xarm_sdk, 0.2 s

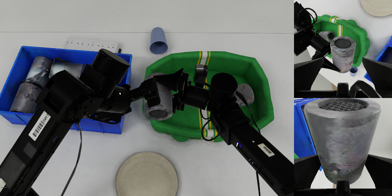R 377 -24 219, 33 94 -5, 3 4 100, 76. L 286 14 281, 32 -53 -79, -2 83 -56, 87. Camera -33 -5 862, 50 1 -86, 1 -100 -1
right.set_servo_cartesian([377.3, -24.1, 219.2, 92.9, -1.1, 160.4])
right.set_gripper_position(732)
left.set_servo_cartesian([285.6, 13.9, 281.4, -144.4, 15.0, -168.2])
left.set_gripper_position(839)

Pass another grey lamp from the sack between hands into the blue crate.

right.set_servo_cartesian([375.9, -23.6, 221.2, 92.7, -0.6, 160.8])
right.set_gripper_position(331)
left.set_servo_cartesian([285.9, 14.2, 281.0, -144.4, 15.0, -168.2])
left.set_gripper_position(850)
